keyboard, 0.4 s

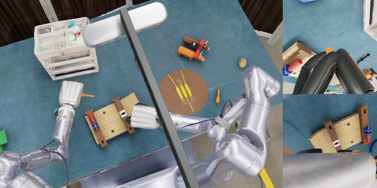R -19 1111 323, -26 95 16, -96 -25 -9, 33, tips -14 96 115, -32 119 142, -31 74 86, -43 74 67, -58 71 57. L -248 1162 435, 36 91 21, 14 -27 95, 11, tips 17 98 110, 43 105 137, 34 77 77, 47 83 63, 62 81 51. Camera 1262, 0 94 35, 100 0 0

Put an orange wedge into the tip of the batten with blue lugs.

R> x1 L> d15 r18 s27 i8 e9 j11 x11
